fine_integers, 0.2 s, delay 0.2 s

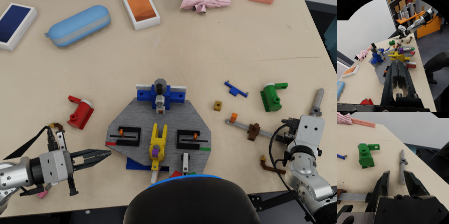R 297 -358 40, 79 -48 -38, -44 -88 19, 32. L 230 124 175, 22 -96 -19, -91 -14 -38, 0. Camera 37 23 696, 46 -5 -89, -11 -99 0
29735,-35767,3976,22816,-3892,14471,3198,23010,12444,17528,13273,-15775,15109,0

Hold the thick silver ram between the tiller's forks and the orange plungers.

29687,-37464,3530,23431,-5898,14086,3208,23018,12442,17553,13281,-15779,15099,0
